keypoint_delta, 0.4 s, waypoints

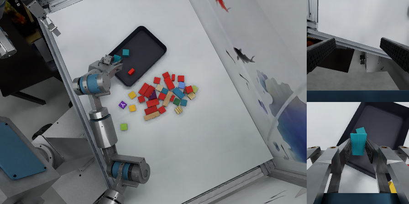R -166 1007 360, 19 82 54, 94 0 -33, 29. L -442 937 485, 1 100 -1, 67 -1 -74, 92. Camera 1096, 0 99 16, 100 0 0

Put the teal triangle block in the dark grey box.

R498518501527499491472499510 L501498501
